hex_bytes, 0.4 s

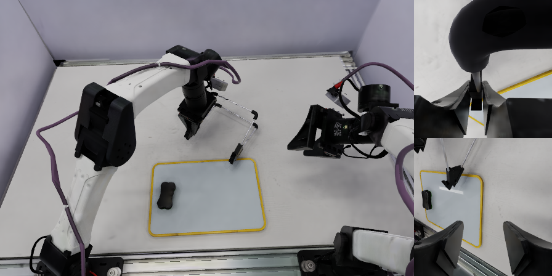R 221 592 385, -55 70 45, 81 59 8, 52. L -55 663 505, 7 99 13, 84 2 -55, 13. Camera 719, -2 82 58, 100 2 0

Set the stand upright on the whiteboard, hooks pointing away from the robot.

8008008008008008005F18139DF7D56EE806DA6FFF
